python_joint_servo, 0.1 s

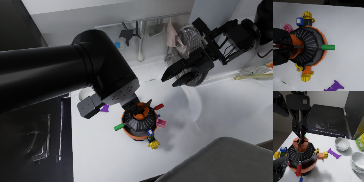R joints -136 -51 132 -85 -167 67 -1, 428 -106 331, 0 77 -64, 18 -63 -76, 92. L joints -140 20 -125 -104 -68 -52 17, 406 13 235, 7 -24 -97, 97 24 0, 6. Camera 143 81 766, 54 -15 -83, -26 -97 0
right.servo_j([-2.376, -0.884, 2.310, -1.491, -2.911, 1.173, -0.015])
right.gripper.move(0.092)
left.servo_j([-2.447, 0.345, -2.188, -1.821, -1.185, -0.902, 0.295])
left.gripper.move(0.006)

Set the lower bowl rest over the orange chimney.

left.servo_j([-2.441, 0.348, -2.188, -1.826, -1.187, -0.896, 0.288])
left.gripper.move(0.000)
